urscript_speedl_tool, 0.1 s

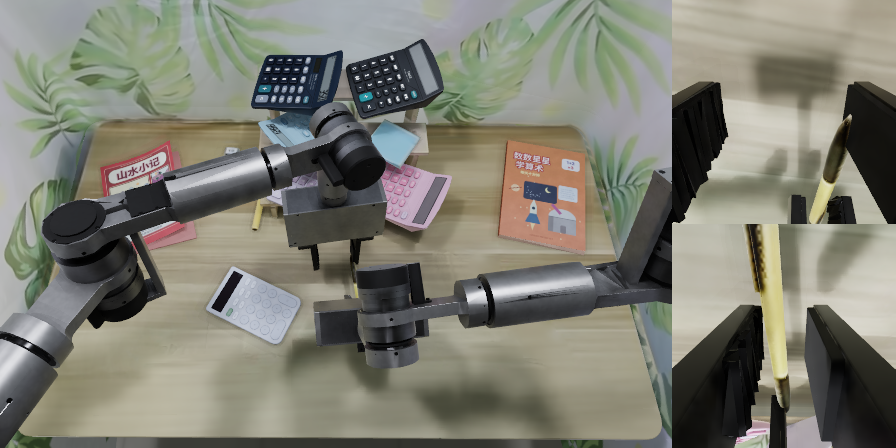R 41 726 235, -6 89 45, -100 -2 -10, 21. L 4 719 314, 2 99 -12, 99 0 16, 56. Camera 779, 1 89 46, 100 -1 0

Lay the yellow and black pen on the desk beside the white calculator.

speedl(in_tool([-0.005, 0.007, 0.003, 0.00, 0.00, 0.00]), a=5) # right
rq_move(182) # right
speedl(in_tool([0.000, 0.000, 0.000, 0.00, 0.00, 0.00]), a=5) # left
rq_move(59) # left
